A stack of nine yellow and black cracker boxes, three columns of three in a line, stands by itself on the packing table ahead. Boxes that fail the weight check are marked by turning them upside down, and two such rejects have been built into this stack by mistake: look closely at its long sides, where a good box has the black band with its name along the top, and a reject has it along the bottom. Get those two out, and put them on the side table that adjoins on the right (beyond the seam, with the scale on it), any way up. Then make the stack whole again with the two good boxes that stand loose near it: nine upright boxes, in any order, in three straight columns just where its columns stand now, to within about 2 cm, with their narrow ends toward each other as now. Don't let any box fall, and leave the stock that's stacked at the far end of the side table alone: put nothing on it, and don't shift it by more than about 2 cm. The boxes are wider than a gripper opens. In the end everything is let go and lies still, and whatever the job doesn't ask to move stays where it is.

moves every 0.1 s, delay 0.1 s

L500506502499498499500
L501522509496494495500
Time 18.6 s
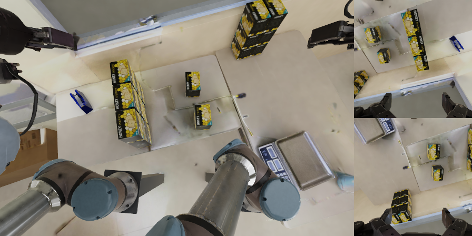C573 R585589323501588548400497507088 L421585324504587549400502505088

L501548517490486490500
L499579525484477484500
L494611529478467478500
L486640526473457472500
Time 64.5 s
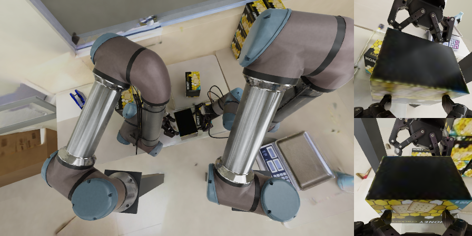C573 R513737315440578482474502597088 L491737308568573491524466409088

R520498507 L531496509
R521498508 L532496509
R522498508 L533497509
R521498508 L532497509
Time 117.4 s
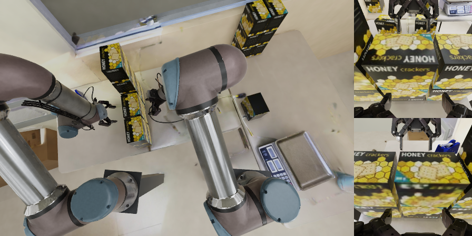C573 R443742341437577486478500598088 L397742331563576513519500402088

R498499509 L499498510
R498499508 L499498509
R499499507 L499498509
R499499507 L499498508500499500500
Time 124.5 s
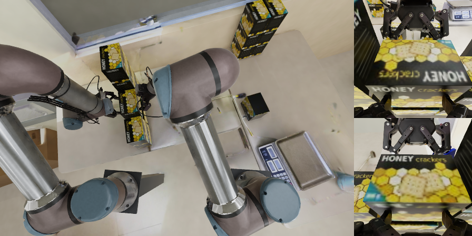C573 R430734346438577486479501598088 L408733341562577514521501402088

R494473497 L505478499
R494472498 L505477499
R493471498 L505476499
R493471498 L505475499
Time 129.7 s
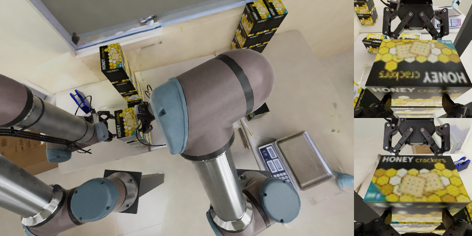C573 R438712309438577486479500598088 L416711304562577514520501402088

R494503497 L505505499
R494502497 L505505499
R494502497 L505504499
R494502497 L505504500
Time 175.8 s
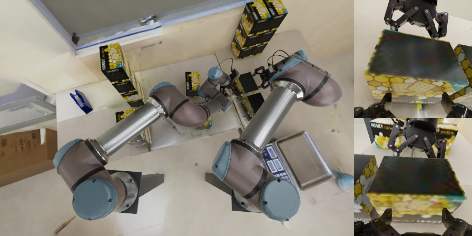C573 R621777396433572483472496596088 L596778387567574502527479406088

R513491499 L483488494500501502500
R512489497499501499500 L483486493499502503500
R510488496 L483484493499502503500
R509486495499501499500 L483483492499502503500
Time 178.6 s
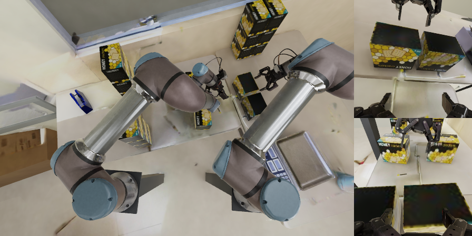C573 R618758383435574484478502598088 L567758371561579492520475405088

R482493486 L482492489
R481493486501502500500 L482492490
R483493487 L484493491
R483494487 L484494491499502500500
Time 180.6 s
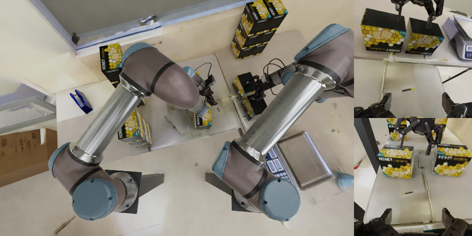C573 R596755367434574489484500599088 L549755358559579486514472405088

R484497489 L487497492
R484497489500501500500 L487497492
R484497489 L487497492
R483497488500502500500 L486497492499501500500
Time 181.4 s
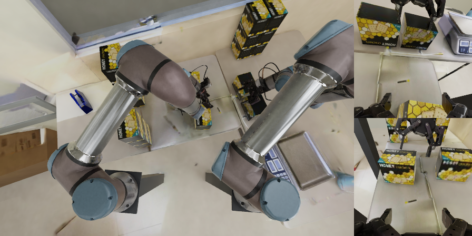C573 R587754361434574491486500599088 L542754353559579483512471405088

R480498487 L484497490499502500500
R480498487501502500500 L484497490
R480498487 L484497490
R480498486 L484497490499502501500
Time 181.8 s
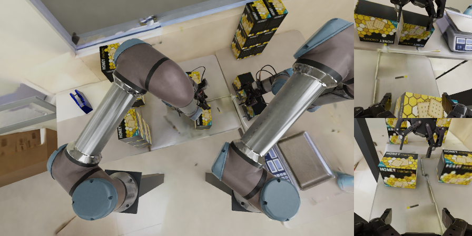C573 R582754357434574492487499599088 L538754350558579481511470405088

R480498486 L484497490
R480497486501502499500 L484497490
R480497487 L484497489499502501500
R480497487 L484497489
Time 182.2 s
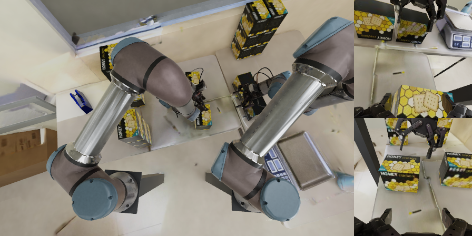C573 R577754354434575493488499599088 L534754348558579480510469405088

R479498487 L484497490
R484498490 L488498492
R484498490501501500500 L488498492499501500500
R484499489 L488498492
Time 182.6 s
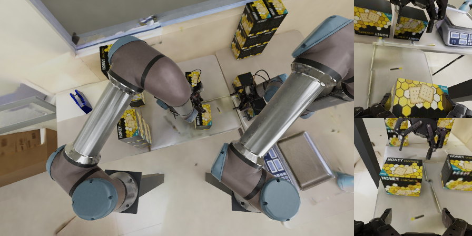C573 R573753351434575494489498599088 L531753345557579479509469405088

R483499488 L486498491500502500500
R481499487501502500500 L485498491
R480499487 L484499490
R480499487 L484499490501502501500
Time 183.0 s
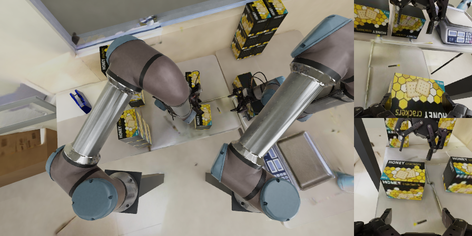C573 R569753348434575495490498599088 L528753343557579478508468406088

R480499487 L484499490
R482499489500502500500 L486499491
R482500489 L486500492500502501500
R482501489 L486501492
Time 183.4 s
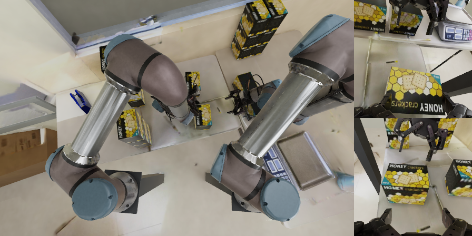C573 R564754345434575496492498600088 L524754340556580477506468405088

R482502488 L486502491
R482503488501501499500 L486503491499501500500
R482504488 L486503491
R485504490 L489502493
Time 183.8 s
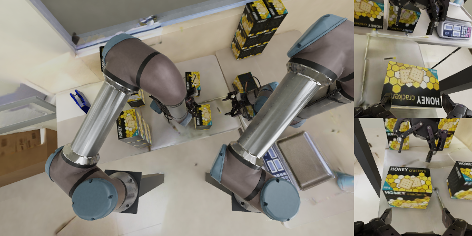C573 R560754342434575497493497600088 L521754338555580476506468405088

R487504491 L490504493499501500500
R488505491500501500500 L491505493498501500500
R489505492 L491505494
R489505492 L491505494497501500500
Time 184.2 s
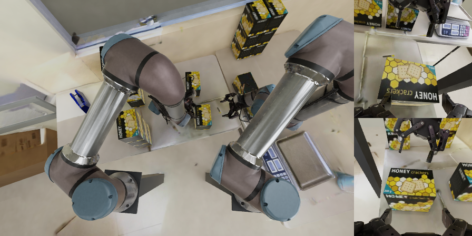C573 R556755340435576498493497600088 L519755336555580475505467406088

R490505493 L491505494
R490505493 L492505494
R491504494500501500500 L493505495498501500500
R492504494 L493505495
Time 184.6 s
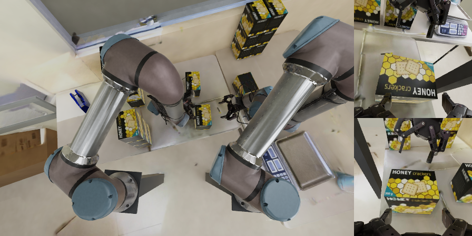C573 R554756339435576498494497600088 L517756335555579473504466406088

R493504495 L494504496
R494503495 L494504496498501500500
R494503496 L495503496
R495502496 L495503497
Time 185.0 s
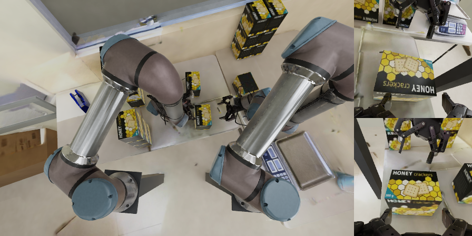C573 R553757338435576499494497600088 L515757334555579472503465407088

R495502496 L496503497
R496502497 L496502498
R496502497 L497502498
R497502498 L497502498499500500500
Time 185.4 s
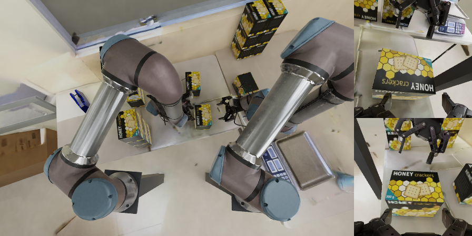C573 R552758337435576499494497600088 L515757333555578471503464407088

R497502498 L497502498
R497502498 L497502498
R496502497500501500500 L497502498498500500500
R496502497 L496503498
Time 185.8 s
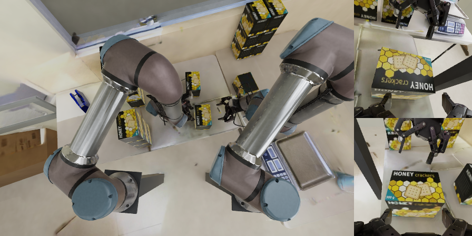C573 R551758337435576499494497600088 L514758333555578471503463407088

R496502497 L496503498
R496502497 L497503499
R496502497 L497502499
R497502497 L497502499499500500500
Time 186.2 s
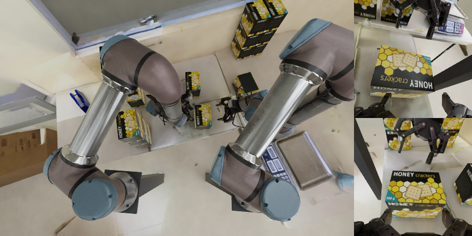C573 R550759336435576499495497600088 L514758332555578470503462408088

R497501498 L498502499
R498501498 L498501499
hold
hold
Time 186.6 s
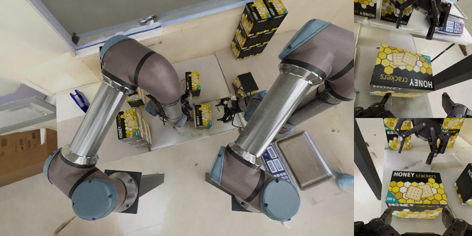C573 R549759336435576499495497600088 L513759332555578469503461408088

hold
R498505500 L500506500
R498511500 L500512501
R497517501 L501518501
R497521502 L501521502
R497523503 L502523502
R496524503 L502523502
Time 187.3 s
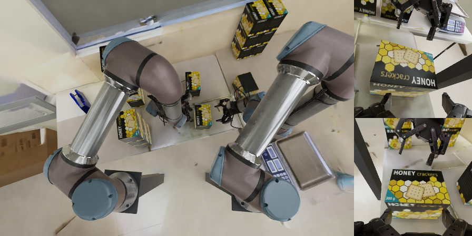C573 R548763335435576499495497600088 L513763332555578469503461408088

R496524503 L502524503
R497520502 L502519502
R496520502 L503519502
R496520502 L503520502
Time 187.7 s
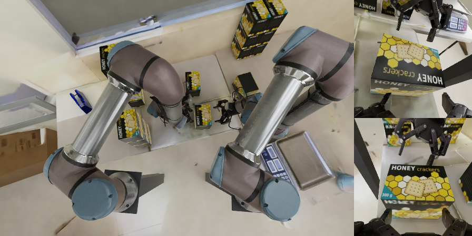C573 R547768336435576499495497600088 L513768333555578469503461408088

R495521503 L504521502
R494522503 L505522502
R494521503 L505521502
R493520502 L507519502
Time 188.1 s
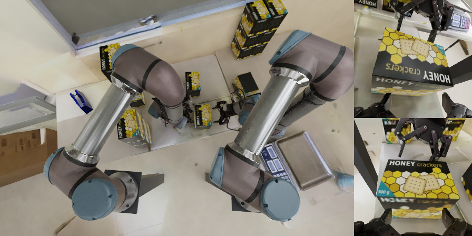C573 R546773336435576499495497600088 L514773333555578469503461408088

R492518502 L508517502
R493514502 L507513501
R494509501 L506509501
R496506501 L505506500
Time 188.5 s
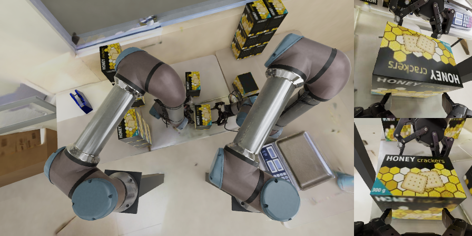C573 R544777336435576499495497600088 L515777333555577469503461408088

R495503501 L506503500
R494501501 L507501500
R493501501 L509501501
R492500501 L509500501
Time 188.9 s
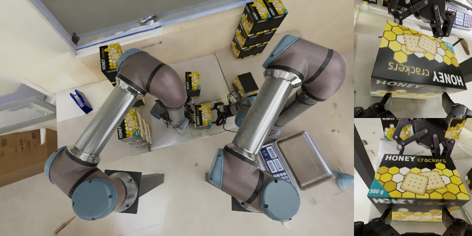C573 R543778336435576499495497600088 L517778333555577469503461408088

R492500501 L509500501
R493500500 L508500501
R494499500 L507499500
R495498499 L506498500
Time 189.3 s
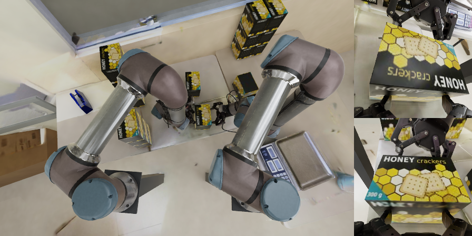C573 R542779337435576499495497600088 L518779334555578469503461408088

R495495499 L506494500
R495492499 L506491500
R495488499 L506487500
R496485500 L507483501
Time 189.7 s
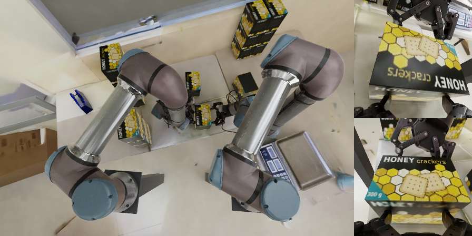C573 R541778336435576499495497600088 L518778333555578469504461408088

R496483500 L507480501
R496481499 L507479500
R496485499 L507482500
R496489499 L507486500
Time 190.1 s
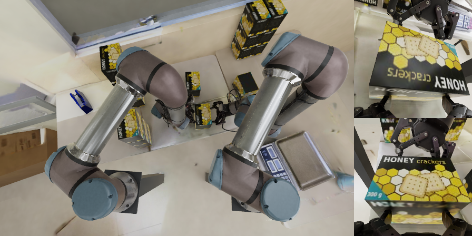C573 R541775336435576499495497600088 L518775334554578469504461408088

R496493499 L507490501
R496496500 L507493501
R496497500 L507494501
R496498500 L507495501
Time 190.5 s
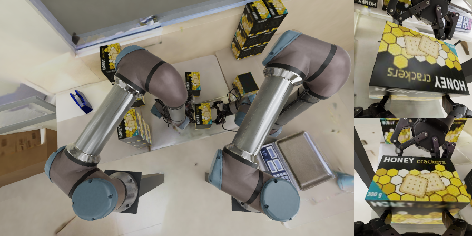C573 R541773336435576499495497600088 L518773333554578469504461408088

R496498499 L507495501
R496498499 L507495501
R496498499 L507495501
R496498499 L507495501
R496498499 L507495501
R496498499 L507495501
R496498499 L507495501
R496498499 L507495501
R494493500 L505489501
R492487501 L503484502
R490482501 L501479502
R488478502 L499475503
R486476502 L497473503
R486475503 L497472504
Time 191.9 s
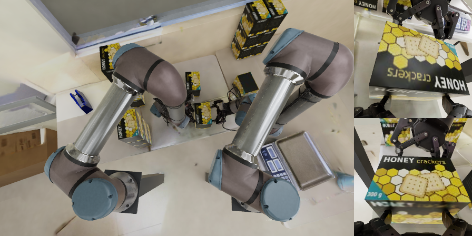C573 R541769337435576499495497600088 L517770334554578469504461408088

R486475503 L497472504
R486475502 L497472503
R485475502 L496473503
R484476502 L496473503
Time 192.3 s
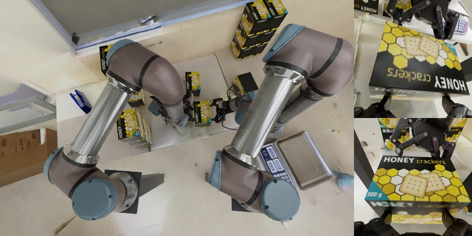C573 R539764337435576499495497600088 L515764334554578469504461408088

R484476502 L495473503
R484475502 L495472502
R484475501 L495472502
R484475501 L495472502
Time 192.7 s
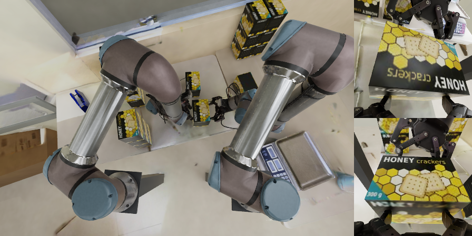C573 R536759338435576499495497600088 L513759335554578469504461408088

R484477501 L496474502
R484477501 L495475502500500498500
R483478501500499501500 L495475502
R482477501 L494474502
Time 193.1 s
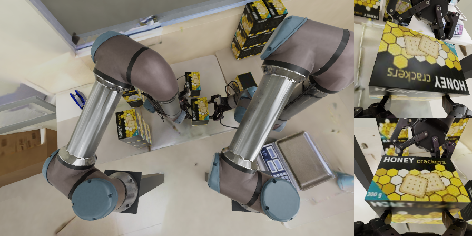C573 R534753338435576499495497600088 L510754335554578469504461408088

R482477501 L493474502
R481477501 L493474502501499498500
R481477501 L493474502
R481477501 L493473501
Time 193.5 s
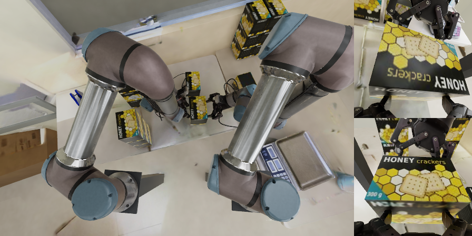C573 R531748338435576499495497600088 L508749335555578469504461408088

R482478500 L494475501
R482478500 L493476501
R481478500500499501500 L492476501
R480478500 L492476501500499499500
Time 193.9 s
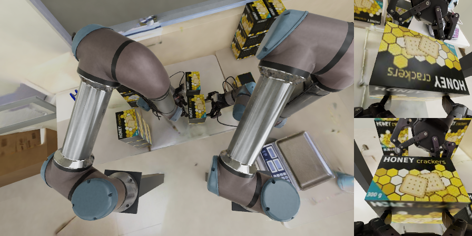C573 R528743339435576499494497600088 L505744335555578470505461408088

R479478500 L491476501
R478478500 L490475501
R479478500 L490475501
R478478499500499501500 L490475501
